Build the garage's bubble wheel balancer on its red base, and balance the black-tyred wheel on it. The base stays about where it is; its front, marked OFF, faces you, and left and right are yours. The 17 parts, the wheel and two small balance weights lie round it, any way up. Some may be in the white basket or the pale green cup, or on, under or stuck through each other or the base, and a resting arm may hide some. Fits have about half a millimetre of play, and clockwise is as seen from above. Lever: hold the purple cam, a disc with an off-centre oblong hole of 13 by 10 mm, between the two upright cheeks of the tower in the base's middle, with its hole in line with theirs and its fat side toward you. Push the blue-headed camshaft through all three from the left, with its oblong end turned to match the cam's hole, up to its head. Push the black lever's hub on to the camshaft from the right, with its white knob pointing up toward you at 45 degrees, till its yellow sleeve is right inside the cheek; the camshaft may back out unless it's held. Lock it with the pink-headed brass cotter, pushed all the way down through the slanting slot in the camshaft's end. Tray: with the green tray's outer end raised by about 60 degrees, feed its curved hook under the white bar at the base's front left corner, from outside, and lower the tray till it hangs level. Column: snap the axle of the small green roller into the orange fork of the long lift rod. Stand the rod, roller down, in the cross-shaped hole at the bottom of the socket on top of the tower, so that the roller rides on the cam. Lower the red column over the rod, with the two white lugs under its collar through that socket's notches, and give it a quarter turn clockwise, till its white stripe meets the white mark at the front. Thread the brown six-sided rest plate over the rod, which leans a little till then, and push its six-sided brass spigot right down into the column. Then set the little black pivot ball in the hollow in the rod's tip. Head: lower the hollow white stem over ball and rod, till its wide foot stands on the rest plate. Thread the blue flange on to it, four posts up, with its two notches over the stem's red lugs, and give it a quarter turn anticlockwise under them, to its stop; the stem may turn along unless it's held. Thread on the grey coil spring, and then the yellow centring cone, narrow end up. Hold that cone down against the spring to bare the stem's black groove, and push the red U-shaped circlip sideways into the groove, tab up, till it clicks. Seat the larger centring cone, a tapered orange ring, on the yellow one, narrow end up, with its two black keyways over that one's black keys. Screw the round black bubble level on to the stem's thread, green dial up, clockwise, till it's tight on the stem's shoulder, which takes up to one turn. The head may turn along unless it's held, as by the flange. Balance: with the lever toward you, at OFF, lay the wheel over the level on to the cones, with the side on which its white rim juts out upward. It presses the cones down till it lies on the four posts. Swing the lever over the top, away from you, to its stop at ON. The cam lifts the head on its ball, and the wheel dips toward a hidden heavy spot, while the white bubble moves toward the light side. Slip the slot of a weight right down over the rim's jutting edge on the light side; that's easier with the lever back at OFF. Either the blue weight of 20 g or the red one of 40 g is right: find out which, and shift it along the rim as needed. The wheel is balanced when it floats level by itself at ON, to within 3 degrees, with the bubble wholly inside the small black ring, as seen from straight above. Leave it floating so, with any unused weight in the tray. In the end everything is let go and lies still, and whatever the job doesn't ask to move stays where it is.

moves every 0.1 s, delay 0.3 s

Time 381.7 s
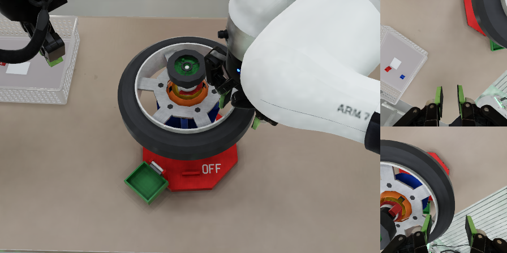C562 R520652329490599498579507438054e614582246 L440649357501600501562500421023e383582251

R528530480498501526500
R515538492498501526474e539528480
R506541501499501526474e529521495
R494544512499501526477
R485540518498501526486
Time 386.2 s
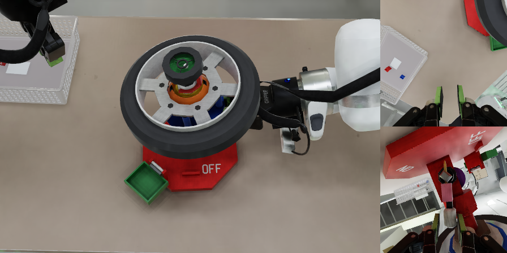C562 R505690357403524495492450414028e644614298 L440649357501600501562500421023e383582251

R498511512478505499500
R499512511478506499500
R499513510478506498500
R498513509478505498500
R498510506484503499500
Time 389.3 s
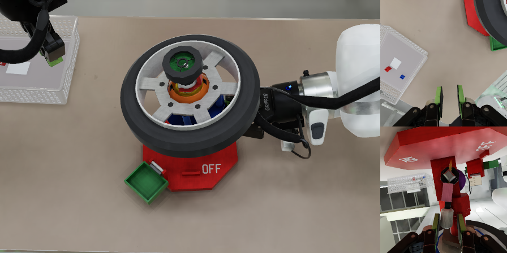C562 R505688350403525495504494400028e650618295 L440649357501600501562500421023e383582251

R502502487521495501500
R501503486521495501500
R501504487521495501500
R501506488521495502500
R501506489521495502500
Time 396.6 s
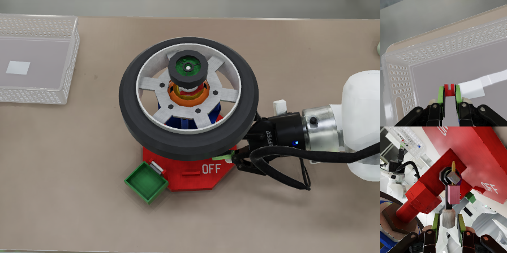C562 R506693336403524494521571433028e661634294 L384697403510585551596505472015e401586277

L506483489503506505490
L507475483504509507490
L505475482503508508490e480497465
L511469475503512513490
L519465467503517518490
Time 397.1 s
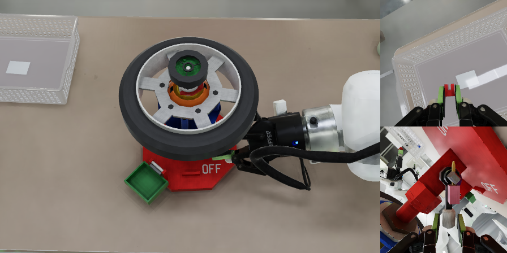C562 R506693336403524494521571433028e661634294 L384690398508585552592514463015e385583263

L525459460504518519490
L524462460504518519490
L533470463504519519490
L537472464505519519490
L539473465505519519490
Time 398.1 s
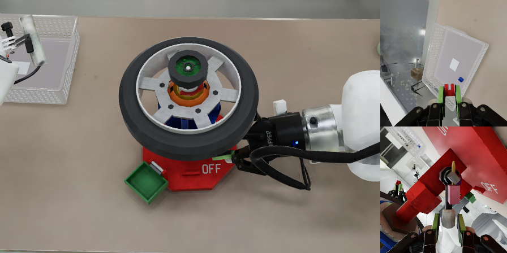C562 R506693336403524494521571433028e661634294 L418658362492576565517565426015e373591218

L549486473505519518490
L550487474504519518490
L551488476504519518490
L553489478504519519490
L554491480504519519490
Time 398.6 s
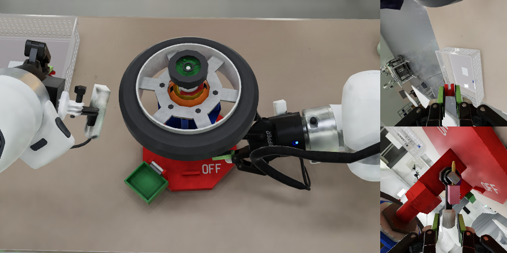C562 R506693336403524494521571433028e661634294 L442652349491568573471568433015e370593216

L554492482504518518490
L555493483505518518490
L555493486505519518490
L556494488504519518490
L556494491504519518490
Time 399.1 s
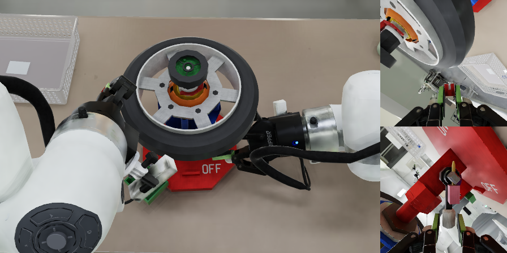C562 R506693336403524494521571433028e661634294 L471648337496560580427553457015e375588223

L557495496504519518490e533489523
L558496500505519518490e535491524
L553497514505519518490
L548498524505519518490
L534502528503516514490
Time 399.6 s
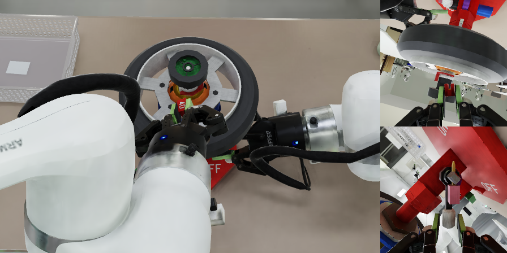C562 R506693336403524494521571433028e661634294 L501647333506554584403524492015e389582236

L525505525503513511490
L512506514502507506490
L506505505501503501490
L502500499
L500497499
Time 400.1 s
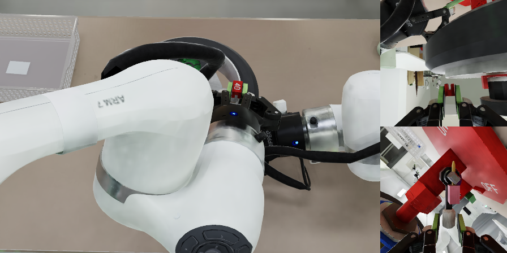C562 R506693336403524494521571433028e661634294 L517652344514553584402498518015e402581248

L500497500
L500496500
L500498500
hold
hold
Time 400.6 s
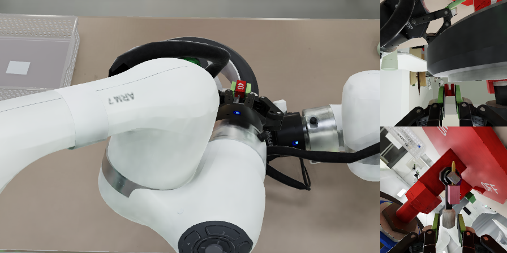C562 R506693336403524494521571433028e661634294 L518651344515552584402499519015e403581249

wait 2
L500500500
L500501500
L500502500499499500490
L500504499
L500505499
L500504500
L500503500
L500503500
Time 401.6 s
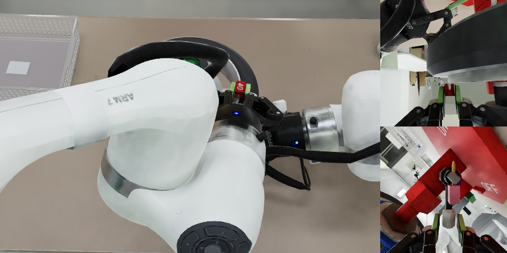C562 R506693336403524494521571433028e661634294 L518653344515553584402499518015e403581249

L500502500
hold
hold
hold
L500499500
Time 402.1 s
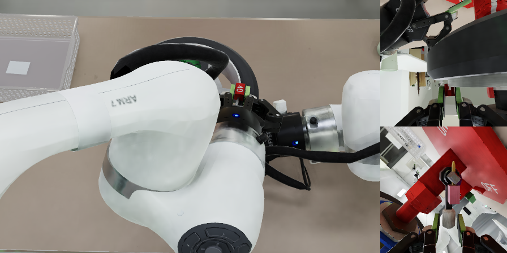C562 R506693336403524494521571433028e661634294 L518653344515553584402499518015e404581249

L500498500
L500496501
L500495500501501500490
L500495500
L499497500
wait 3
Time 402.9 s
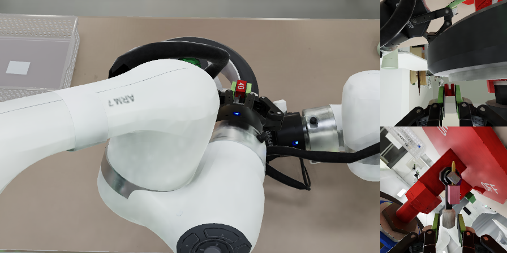C562 R506693336403524494521571433028e661634294 L518651344516552584402499519015e404581249

hold
L499500502500497500490
L499500503500495500490
L501500506500491501490
L502501508499488500490
L503500509499487500490
L503500508500487500490
L501500508500487501490
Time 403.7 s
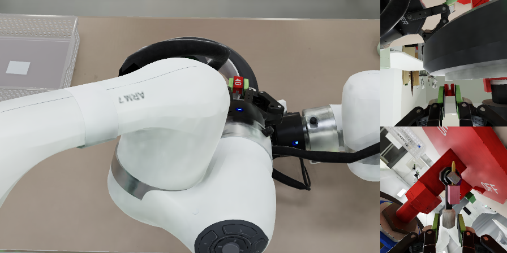C562 R506693336403524494521571433028e661634294 L517651347505552585400499506015e407582252

L502501507499487501490
L501500508499487500490
L501499508500488500490
L501500507500489500490
L502501506500489500490
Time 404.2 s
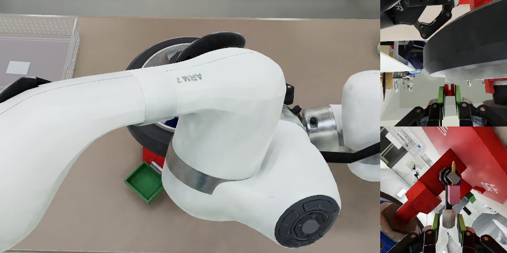C562 R506693336403524494521571433028e661634294 L517651352485553583401498483015e417584261

L502500504499492500490
L502501502499495500490
L500501501500496500490
L500504500
L502506499
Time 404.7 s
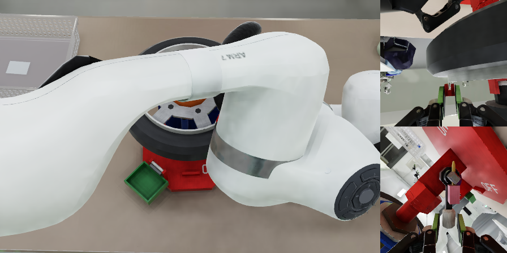C562 R506693336403524494521571433028e661634294 L517651355472553580406498467015e424588267

L501504499
L500502500
hold
hold
hold
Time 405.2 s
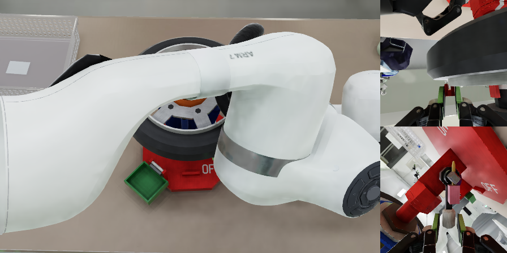C562 R506693336403524494521571433028e661634294 L517653355470553579406498466015e425588267

hold
L500500498500502500490
L500499497500505500490
L500498493500510500490
L500497491501514500490
L499497489501516500490
L498497489501516500490
L498498490500515499490
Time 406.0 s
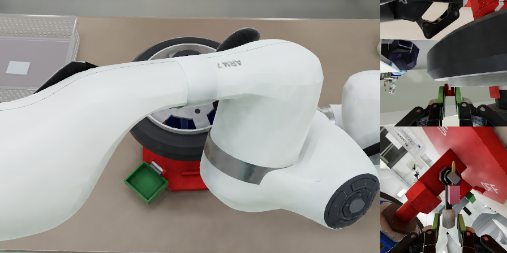C562 R506693336403524494521571433028e661634294 L518653352481553583402498478015e420586264

L499498492500513499490
L499499494500509500490
L500498495500508500490
L501499494500509500490
L499497494501510500490
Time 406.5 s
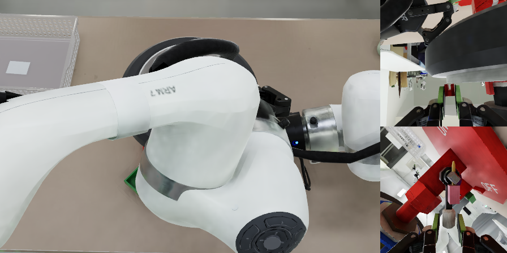C562 R506693336403524494521571433028e661634294 L518652347503553585400499504015e408582253

L498498496501506500490
L499499497500504500490
L501499498500505500490
L500499499500504500490
L498499500
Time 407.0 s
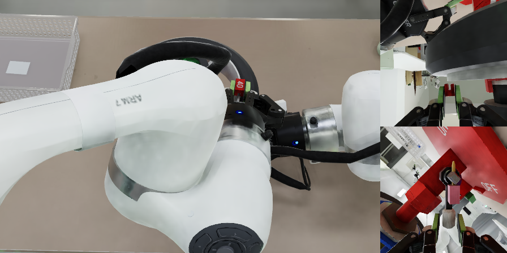C562 R506693336403524494521571433028e661634294 L518651344513552584401499516015e404581249

hold
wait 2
L500499502500497500490
L499500504500494500490
L500500506500491500490
L500500507500489500490
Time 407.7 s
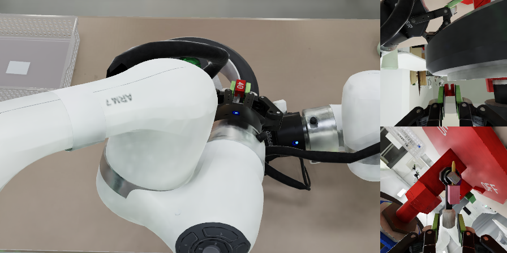C562 R506693336403524494521571433028e661634294 L517651345513552584401499516015e405581250

L499500509499487500490
L499500508499487500490
L499500508500487500490
L499500507500487500490
L499500507499488500490
